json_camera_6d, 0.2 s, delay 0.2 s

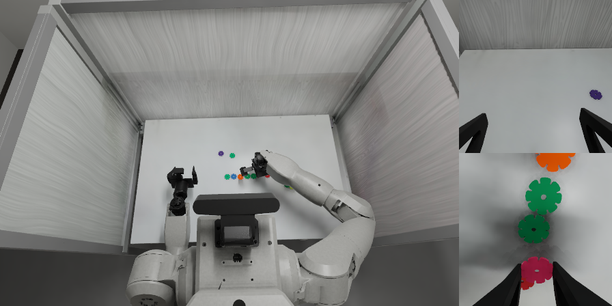R 159 102 1343, 3 39 92, -28 -88 38, 30. L -218 76 1223, 0 -73 69, 100 -3 -3, 89. Camera 1313, -2 -39 -92
{"right": {"position": [0.159, 0.102, 1.343], "rotation": [-0.960, 0.266, -0.083, -0.278, -0.883, 0.378], "gripper": 0.030}, "left": {"position": [-0.218, 0.076, 1.223], "rotation": [-0.038, -0.687, -0.725, 0.999, -0.028, -0.026], "gripper": 0.089}}

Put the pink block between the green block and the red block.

{"right": {"position": [0.169, 0.117, 1.355], "rotation": [-0.959, 0.266, -0.099, -0.283, -0.880, 0.382], "gripper": 0.022}, "left": {"position": [-0.218, 0.076, 1.223], "rotation": [-0.038, -0.687, -0.725, 0.999, -0.028, -0.026], "gripper": 0.089}}
